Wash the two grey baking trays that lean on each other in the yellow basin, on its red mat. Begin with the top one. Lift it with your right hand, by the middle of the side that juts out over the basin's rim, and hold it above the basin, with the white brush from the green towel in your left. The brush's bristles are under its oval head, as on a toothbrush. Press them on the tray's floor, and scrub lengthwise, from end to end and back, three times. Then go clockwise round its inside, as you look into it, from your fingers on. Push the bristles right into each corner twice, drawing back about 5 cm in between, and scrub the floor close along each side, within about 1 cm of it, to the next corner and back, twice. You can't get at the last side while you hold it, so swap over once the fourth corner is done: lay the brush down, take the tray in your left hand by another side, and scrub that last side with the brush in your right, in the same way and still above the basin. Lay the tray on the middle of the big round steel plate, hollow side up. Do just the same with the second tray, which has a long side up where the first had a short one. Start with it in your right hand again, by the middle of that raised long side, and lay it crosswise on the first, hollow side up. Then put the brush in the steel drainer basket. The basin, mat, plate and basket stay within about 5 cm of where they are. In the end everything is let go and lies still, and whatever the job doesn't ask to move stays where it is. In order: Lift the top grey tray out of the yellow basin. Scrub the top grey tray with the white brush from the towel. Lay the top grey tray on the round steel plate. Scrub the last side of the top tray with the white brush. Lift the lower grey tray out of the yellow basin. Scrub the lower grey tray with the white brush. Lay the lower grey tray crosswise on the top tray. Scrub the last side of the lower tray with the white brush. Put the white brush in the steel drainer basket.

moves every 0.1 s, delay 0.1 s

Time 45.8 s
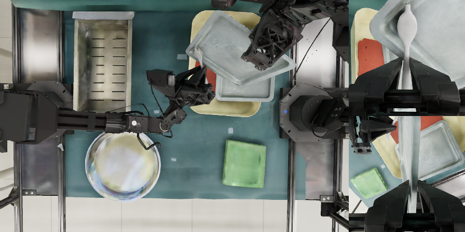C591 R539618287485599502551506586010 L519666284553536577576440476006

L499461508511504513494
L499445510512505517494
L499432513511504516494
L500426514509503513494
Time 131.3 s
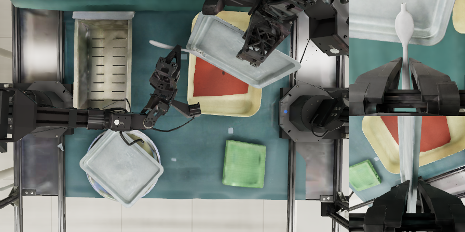C591 R540627290494600497546506589011 L502654294540516590507598480006

L512533483472488445494
L517529482472488446494
L519526482473489446494
L521520482474489449494
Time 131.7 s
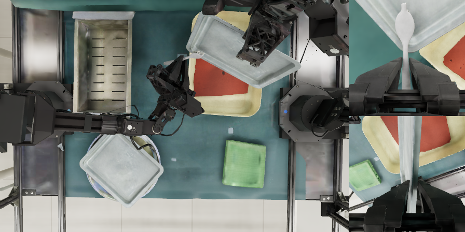C591 R540627290494600497546506589011 L506664290539520590570557457006

L522516483475489451494
L521509485476490454494
L520507486478491456494
L519501492480492460494
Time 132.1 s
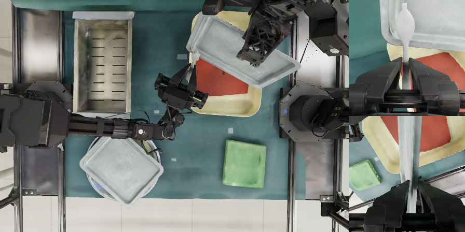C591 R540627290494600497546506589011 L513668286539524589592490462006

L518497497481492464494
L515494500484494469494
L513492501487495473494
L508496502492497485494
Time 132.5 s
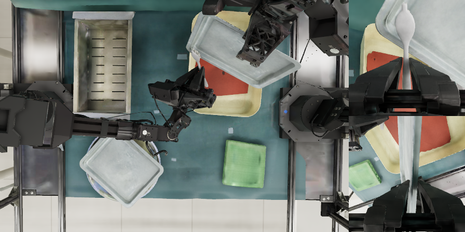C591 R540627290494600497546506589011 L518666284543525587579443478006

L505499501497499494494
L503500501
L502501500
hold
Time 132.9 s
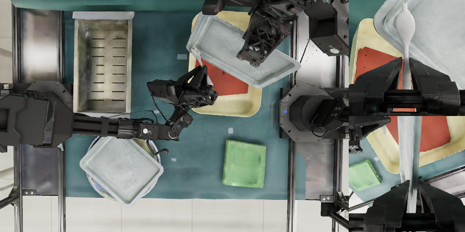C591 R540627290494600497546506589011 L520665284544526586574435482006

hold
L501502500
hold
hold
hold
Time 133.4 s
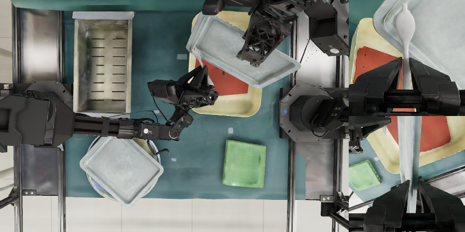C591 R540627290494600497546506589011 L520666284544526586574435482006

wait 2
L499497505497502501494
L498495509493504503494
L501495510490506502494
L503495509488506500494
L499489506495505507494
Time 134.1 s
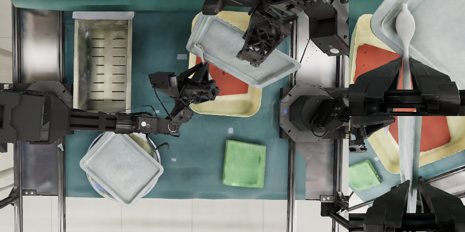C591 R540627290494600497546506589011 L521666287547533582575436483006

L493480506502504513494
R498500498 L490461512508503516494
R498500498 L490446517511502517494
L493437518510502513494
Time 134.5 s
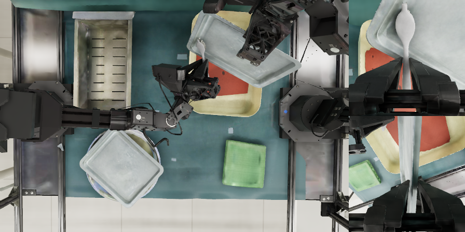C591 R540627290494600497546506588011 L520661289545539580584452476006

L496434517508502510494
L500441514505502502494
L502448510502501496494
L501484502499501497494
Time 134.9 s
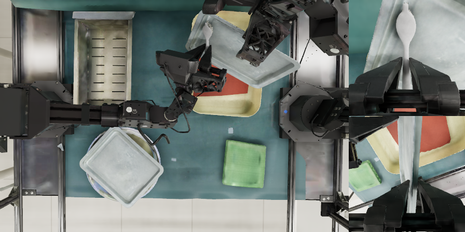C591 R540627290494600497546506589010 L520643293543536583589466468006

L498515496497500501494
L497538491493499497494
L497552488490497492494
L499561485488497488494
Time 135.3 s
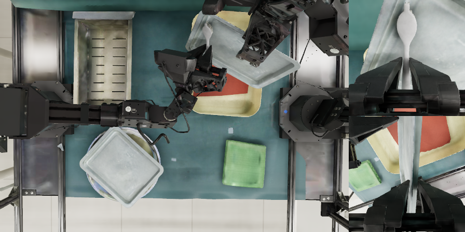C591 R540627290494600497546506589010 L520647292544538581587460472006

L501562483487498486494
L501550485487498486494
L502538487487498486494
L498507497497501498494
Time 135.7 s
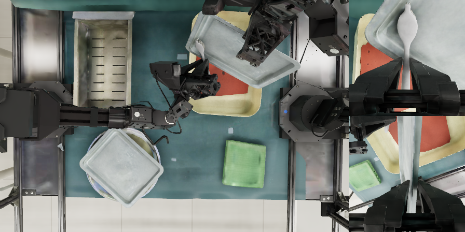C591 R540627290494600497546506589010 L521664288548542577578439485006

L495482505508504510494
L492462512513505517494
L492446515513503517494
L494436517510502514494
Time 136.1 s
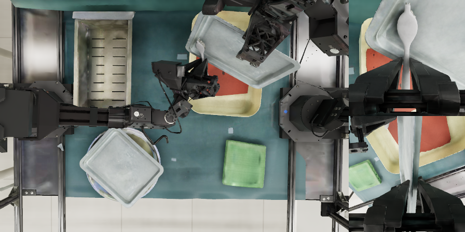C591 R540627290494600497546506589010 L520661289546541579585452476006

L497434515508503510494
L501441511505503502494
L503449508502502495494
L502484499499501497494
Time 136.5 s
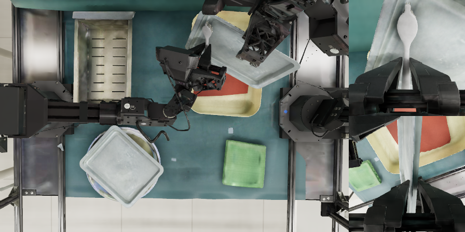C591 R540627290494600497546506589010 L520643294544539581589466468006

L499514493497501501494
L498538488493499497494
L499554485489498492494
L500562483486499488494
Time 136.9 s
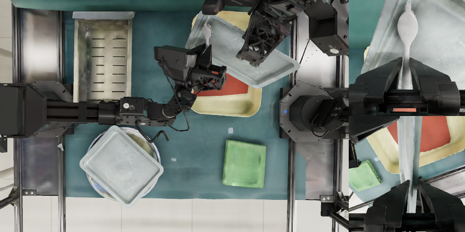C591 R540627290494600497546506589010 L520647293544541580587460472006

L502561481485500486494
L502549484487499487494
L501537489489497488494
L505512492496500496494
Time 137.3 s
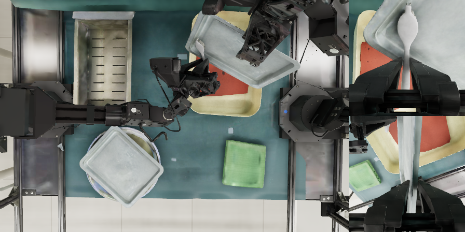C591 R540627290494600497546506589010 L521664288549545574578440485006

L509493494503503503494
L514476497507505510494
L518466498509506513494
L511451504509505513494
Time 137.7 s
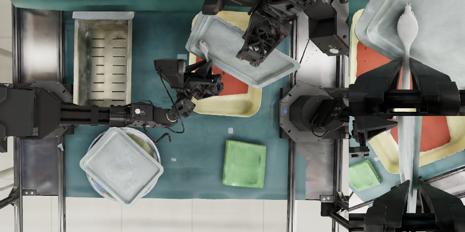C591 R540627290494600497546506589010 L524661288549545575581445480006

L503441508509504512494
L491445513507502509494
L483449517505501506494
L481458517502499501494
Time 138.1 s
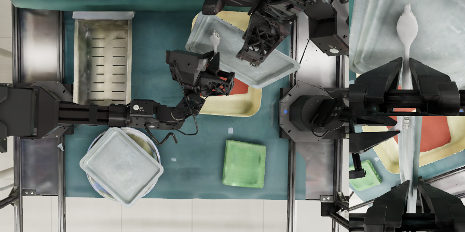C591 R540627289494600496546506589010 L525646290546544577588463470006

L483465513501497498494
L496487500499500498494
L508504489497503499494
L515516483496503499494
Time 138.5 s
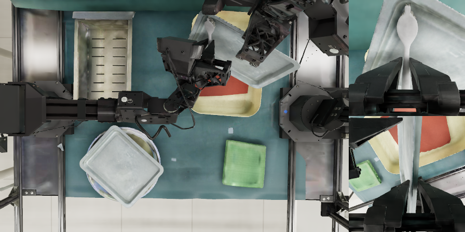C591 R540627290494600497546506589010 L521640294543544579589464471006

L521524479496503500494
L520523478497505500494
L517518481497505500494
L504501494499502499494
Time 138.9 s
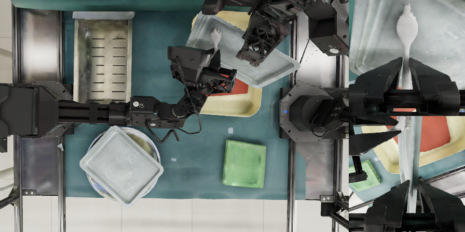C591 R540627290494600497546506589010 L526647290545547576588464471006

L493488503500499499494
L484476510
L479468514501499499494
L480468514
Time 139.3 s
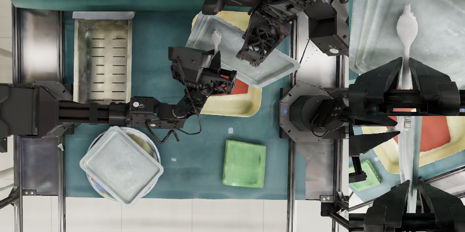C591 R540627290494600497546506589010 L525645291544547576589464471006

L484474511501501498494
L490486496
L494494484499502499494
L497500480
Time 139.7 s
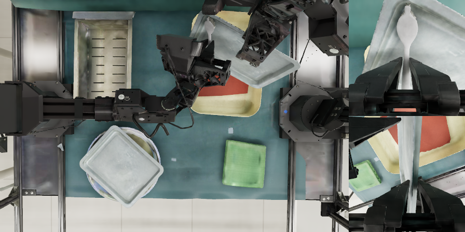C591 R540627290494600497546506589010 L520639294544546577589464471006

L498503479499501500494
L499501484
L499500490
L499500494
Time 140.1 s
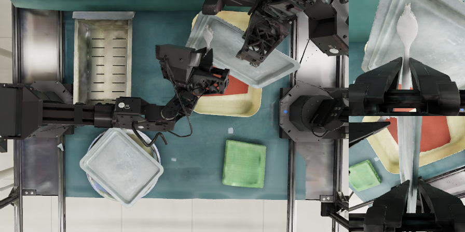C591 R540627290494600497546506589010 L520640289544547577589464472006

L500499495
L500499495
L500499495
L500499496
L499498497
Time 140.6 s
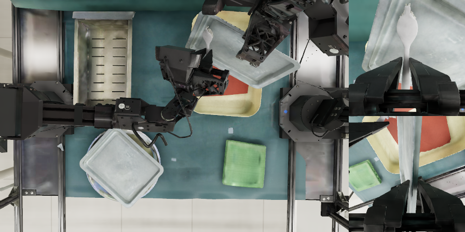C591 R540627290494600497546506589010 L520641289544547577589464471006

L499497498
L500497499
L500497500
L500498500
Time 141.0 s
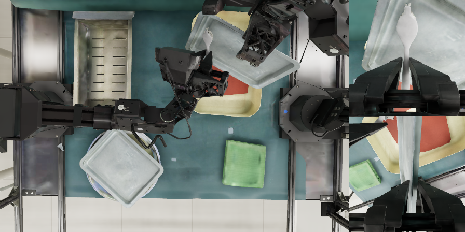C591 R540627290494600497546506589010 L520641288544547576589464471006

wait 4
L495498486500501502494
L490497471500502503494
R501501500 L488505453501508514494
R502501501 L488516445502514524494
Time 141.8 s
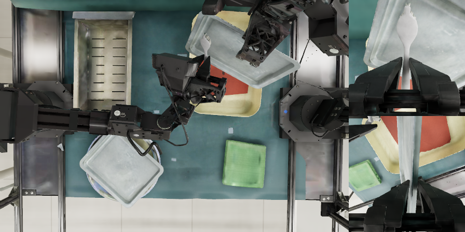C591 R540627290494600497546506589010 L518639283544548576589467469006

R503502503498498501490 L493528441503521534494
R505503504498496503490 L497533441502526539494
R508503507497494505490 L502537445502530540494
R510502509497494507490 L506542448502532540494
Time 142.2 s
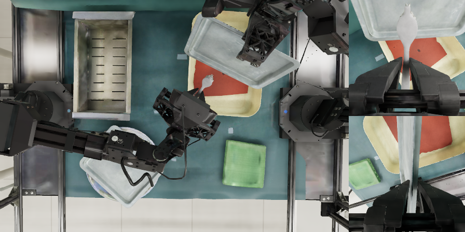C591 R540628290493600494541508591010 L515646262542563566582505443006

R511501509497494508490 L508542451501534537494
R511501508497494508490 L507543452500535536494
R511501508497494509490 L507542452500538533494
R511501508498494510490 L507542452500539532494
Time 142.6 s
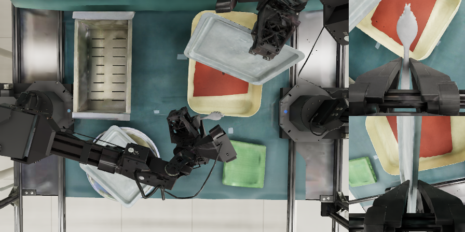C591 R543629292485598490531515594010 L516659246535579551539537416006

R510501508499494510490 L506540452499541529494
R510501507499495510490 L506540451498542528494
R510502506499495510490 L505541451497543525494
R510501507499495510490 L504541451496544523494
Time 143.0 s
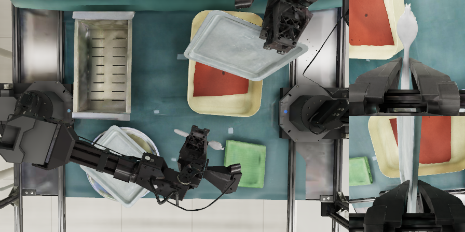C591 R546630295475596487521519596010 L517671230527590535476542412006

R510501507500496511490 L504542451495545521494
R509501507500496511490 L503543450494546519494
R508501506500497510490 L503548451493547516494
R507502505500497509490 L503553451492547514494
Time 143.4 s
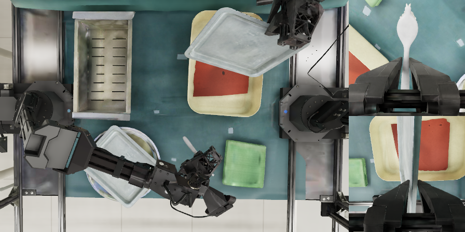C591 R549631297465592485512520597010 L518684214519597518422526443006

R505501503500498507490 L503558458492539511494
R504500502500500505490 L501561464492530508494
R502499501 L500553477494517505494
L499544487496508503494
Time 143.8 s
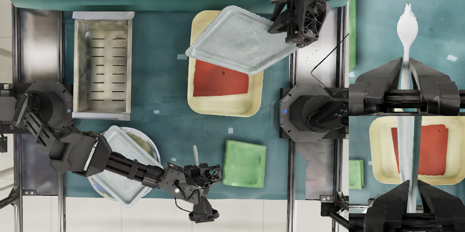C591 R551631298459590486508519598010 L519703201512599504402512484006

R501498500 L498532494498502502494
R501498500 L497527497
R501498500 L497518498
R501498500 L497513498
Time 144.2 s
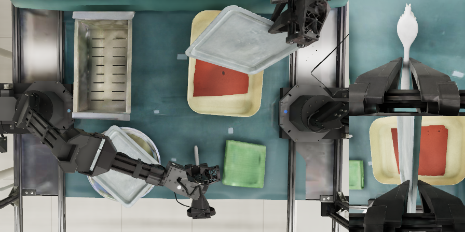C591 R551631298459590486508519598010 L519711199512599502401512488006

R501498500 L496510498
R501498501 L496509498
L497508498
L497508498
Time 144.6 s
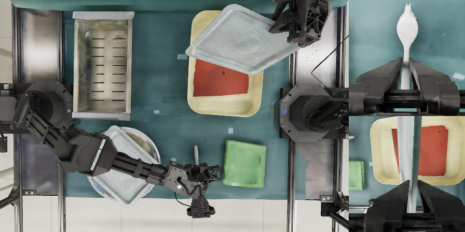C591 R551631298458590485509520598010 L519712199512599502401512488006

L497506498
L498503499
L499502500
hold
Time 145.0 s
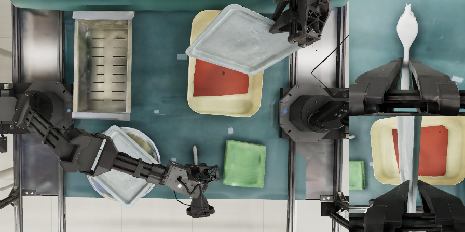C591 R551631298458590485509520598010 L518714199510599501401510488006

hold
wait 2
L500500501500500500514
L500500501500500500513
L500500500500501500510
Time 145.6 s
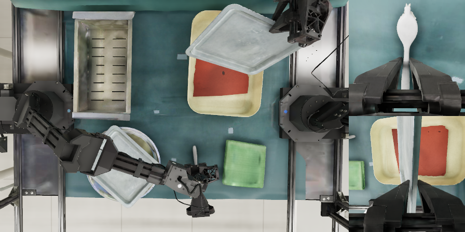C591 R551631298458590485509520598010 L518714199510600501401510488012

hold
hold
hold
L502481502500499499522
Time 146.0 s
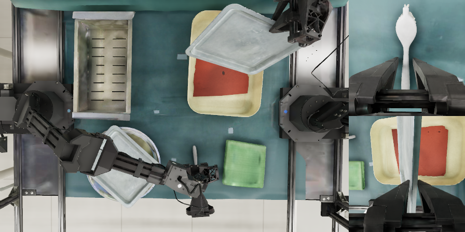C591 R551631298458590485509520598010 L518714199510600501401510488018

L503462504499498499522
L503442513497493498513
L504427523495488497500
L504419540492480495500
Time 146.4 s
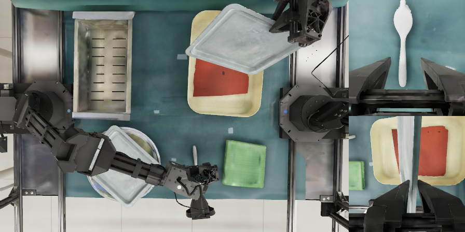C591 R551631298458590485509520598010 L517706200507600501401507485039

L502421551490475494500
L499426560488472493500
L496431563488470493500
L493437564487468491500
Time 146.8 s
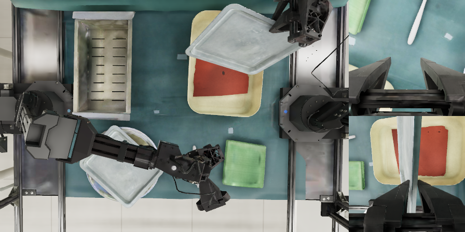C591 R551631298458590485509520598010 L517683217513599493411508456039

L491439564487468489500
L489441565487467486500
L488443566487467485500
L487444566487466482500
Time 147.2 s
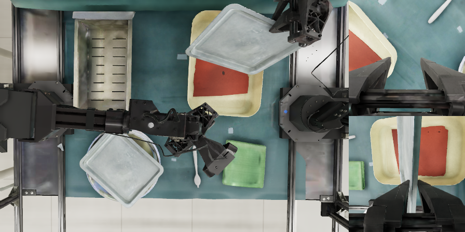C591 R551631298458589485509520598010 L514664240528595486436508424039

L486446567488466481500
L485447568488465479500
L484449567488466477500
L484450570489465474500
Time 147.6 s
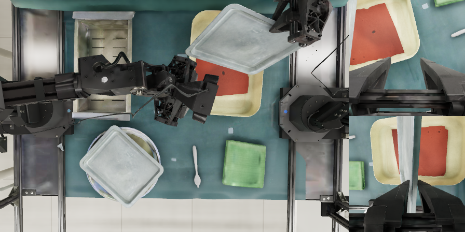C591 R551631298458589485509520598010 L510646263554584490475504403039

L484452573489464472500
L492461571490466471500
L501471568491468471500
L511489548494478480500
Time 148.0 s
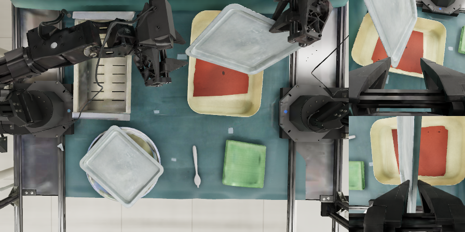C591 R551631298458589485509520598010 L506631288578561508517492402039

L518502530496487489500
L515507514498495496500
L510508506
L506503504
